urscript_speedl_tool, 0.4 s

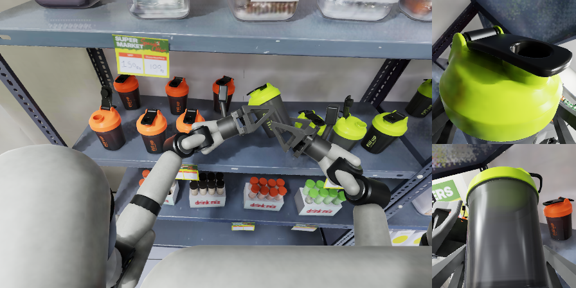R 175 366 436, -75 -18 63, 56 33 76, 71. L 140 346 458, 92 -33 21, -7 -67 -74, 89. Base. Camera 532, 1 72 70, 100 -1 0

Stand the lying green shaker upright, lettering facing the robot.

speedl(in_tool([0.002, 0.001, -0.001, 0.01, 0.00, -0.01]), a=5) # right
rq_move(82) # right
speedl(in_tool([0.001, -0.006, 0.016, 0.03, 0.00, 0.01]), a=5) # left
rq_move(77) # left
set_base([0.000, 0.000, 0.000])
